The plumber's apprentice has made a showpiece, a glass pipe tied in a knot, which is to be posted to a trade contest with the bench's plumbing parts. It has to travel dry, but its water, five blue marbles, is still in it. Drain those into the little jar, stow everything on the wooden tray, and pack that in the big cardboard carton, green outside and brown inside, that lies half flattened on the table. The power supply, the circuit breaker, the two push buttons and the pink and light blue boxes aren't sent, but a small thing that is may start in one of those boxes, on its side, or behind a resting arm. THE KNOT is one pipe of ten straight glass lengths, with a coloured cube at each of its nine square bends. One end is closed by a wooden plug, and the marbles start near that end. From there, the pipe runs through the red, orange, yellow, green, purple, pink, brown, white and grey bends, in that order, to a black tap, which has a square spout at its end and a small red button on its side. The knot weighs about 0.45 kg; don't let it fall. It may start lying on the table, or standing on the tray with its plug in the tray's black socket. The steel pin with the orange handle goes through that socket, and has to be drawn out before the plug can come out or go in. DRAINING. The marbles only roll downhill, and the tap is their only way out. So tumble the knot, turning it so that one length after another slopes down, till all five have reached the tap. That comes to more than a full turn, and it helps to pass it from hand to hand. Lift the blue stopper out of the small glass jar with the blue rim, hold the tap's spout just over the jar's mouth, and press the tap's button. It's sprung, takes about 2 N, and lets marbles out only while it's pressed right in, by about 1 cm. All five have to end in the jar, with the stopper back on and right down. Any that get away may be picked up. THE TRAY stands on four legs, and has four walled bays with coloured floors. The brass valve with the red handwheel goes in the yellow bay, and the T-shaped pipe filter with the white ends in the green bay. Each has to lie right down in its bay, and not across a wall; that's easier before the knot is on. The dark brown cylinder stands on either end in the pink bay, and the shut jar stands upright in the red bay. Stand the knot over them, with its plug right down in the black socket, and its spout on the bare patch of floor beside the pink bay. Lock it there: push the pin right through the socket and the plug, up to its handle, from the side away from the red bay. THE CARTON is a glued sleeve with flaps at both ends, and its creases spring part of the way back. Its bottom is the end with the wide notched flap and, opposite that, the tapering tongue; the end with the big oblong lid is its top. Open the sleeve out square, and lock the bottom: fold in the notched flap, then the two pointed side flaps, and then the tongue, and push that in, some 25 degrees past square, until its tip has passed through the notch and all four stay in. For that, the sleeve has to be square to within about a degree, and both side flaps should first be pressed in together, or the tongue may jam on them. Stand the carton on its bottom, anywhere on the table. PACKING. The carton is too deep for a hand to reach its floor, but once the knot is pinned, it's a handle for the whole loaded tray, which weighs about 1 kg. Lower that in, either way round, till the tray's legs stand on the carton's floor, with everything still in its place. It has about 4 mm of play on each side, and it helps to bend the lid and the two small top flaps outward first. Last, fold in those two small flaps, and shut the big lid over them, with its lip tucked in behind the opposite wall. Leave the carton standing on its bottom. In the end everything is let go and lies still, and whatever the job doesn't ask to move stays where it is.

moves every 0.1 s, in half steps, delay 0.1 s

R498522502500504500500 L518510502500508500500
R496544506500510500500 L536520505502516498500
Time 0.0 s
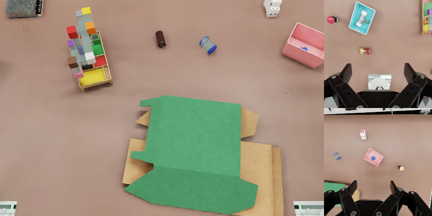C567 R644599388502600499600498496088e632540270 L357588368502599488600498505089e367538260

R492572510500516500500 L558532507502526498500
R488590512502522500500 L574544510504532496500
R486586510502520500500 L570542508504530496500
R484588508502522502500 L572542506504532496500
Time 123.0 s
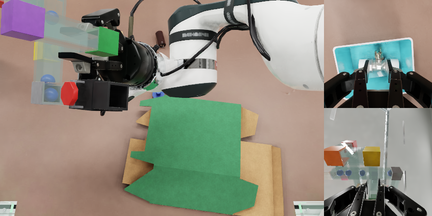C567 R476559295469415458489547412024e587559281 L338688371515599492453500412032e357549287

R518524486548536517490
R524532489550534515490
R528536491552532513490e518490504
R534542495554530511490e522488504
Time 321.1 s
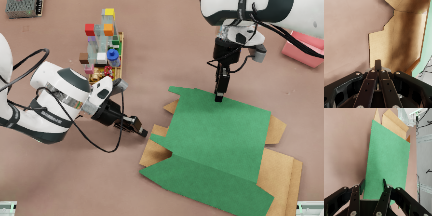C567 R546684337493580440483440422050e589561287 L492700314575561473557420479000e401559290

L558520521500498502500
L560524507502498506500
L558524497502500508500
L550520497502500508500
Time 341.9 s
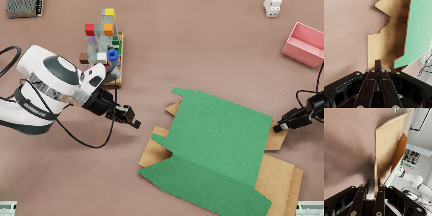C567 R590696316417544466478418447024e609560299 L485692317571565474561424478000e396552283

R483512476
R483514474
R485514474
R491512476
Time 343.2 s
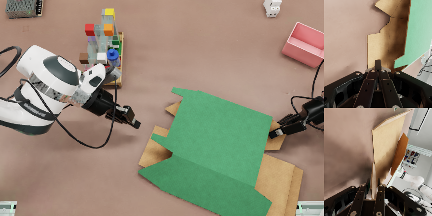C567 R587698312417544466477417449024e607561299 L485692317571565473561424478000e396552283

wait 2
R494500504
R488500504
R480502506
R476504505
R480502504
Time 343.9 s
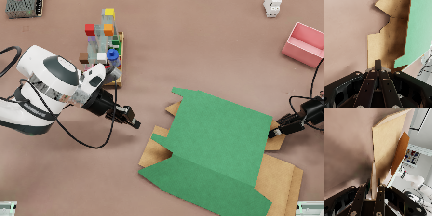C567 R585699313417544466478417448024e607561298 L485692317571565473561424478000e396552283

R482502504
R484502506
R482500508
R482500508
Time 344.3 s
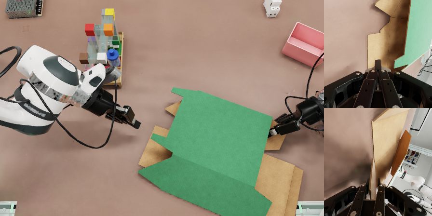C567 R583699313417544466478418448024e606561298 L485692317571565473561424478000e396552283

R480500508
R486500508
R490500508
R496498508
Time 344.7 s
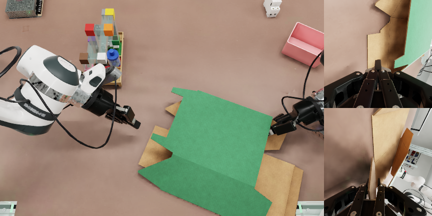C567 R580700313417544466478418447024e605561298 L485692317571565473561424478000e396552283

R498498508
R498498508498500498476
R498498508498500498476
R498496508496500498476
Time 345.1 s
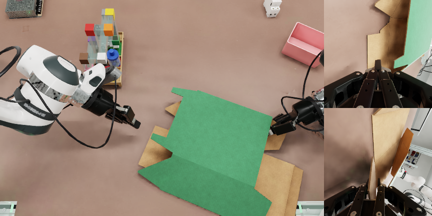C567 R581700313417544466478418447009e605561298 L485692317571565474561424478000e396552283

R496496506496500498491
R498496502
hold
hold
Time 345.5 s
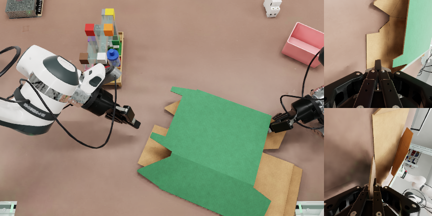C567 R580700314417544466477417448004e605561298 L485691317571565474561424478000e396552283

hold
hold
hold
hold
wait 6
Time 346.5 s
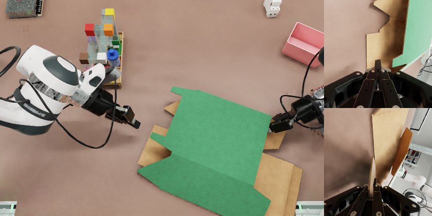C567 R580700314417544465477417449004e605561298 L485691317571565474561424478000e396552283

hold
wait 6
R498496504502502502496 L498480500
R496492508504500500496 L496460500
R494488520508500500496 L492432500
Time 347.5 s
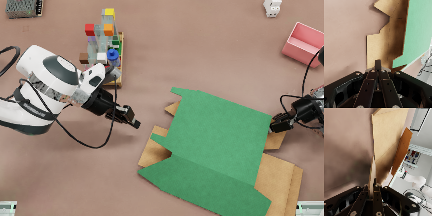C567 R580699314417544465477417449004e605560297 L485690317572565474561424478000e395550281

R491486530512500498496 L486410496
R491488530512500498496 L484414492
R489488540514498496496 L480408490
R489490548516498494496 L480408488
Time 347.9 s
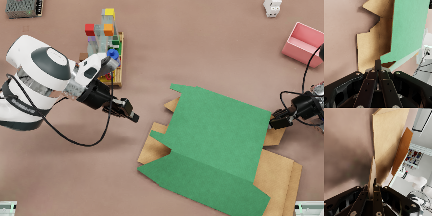C567 R579697317418547467477420444004e606558295 L484679318572565476560424477000e391546274

R489492550516496494496 L480414488
R489494562520496492496 L486408490
R488494570522494490496 L490406490494498502500
R491498558518496492496 L494428490
